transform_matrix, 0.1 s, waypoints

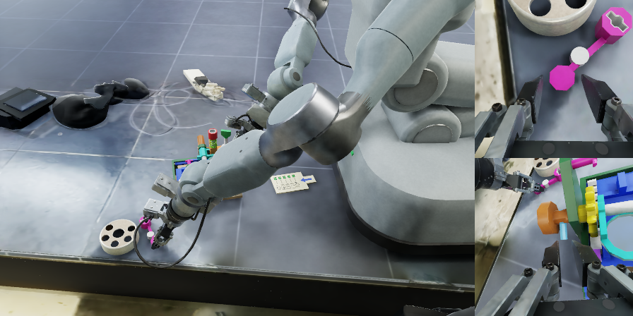R 389 51 134, 58 41 -70, 25 -91 -33, 16. L 580 218 16, 48 -11 -87, -25 -97 -2, 43. Camera 368 863 873, -1 -76 -65, -100 2 0
right matrix: 0.778 0.250 0.577 0.389 -0.015 -0.910 0.415 0.051 0.628 -0.331 -0.704 0.134; gripper: 0.016
left matrix: 0.841 -0.250 0.481 0.580 -0.225 -0.968 -0.109 0.218 0.493 -0.017 -0.870 0.016; gripper: 0.043

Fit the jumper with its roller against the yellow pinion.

right matrix: 0.777 0.250 0.577 0.390 -0.016 -0.910 0.415 0.051 0.629 -0.332 -0.703 0.133; gripper: 0.015
left matrix: 0.839 -0.253 0.482 0.581 -0.229 -0.967 -0.110 0.219 0.494 -0.018 -0.870 0.014; gripper: 0.000
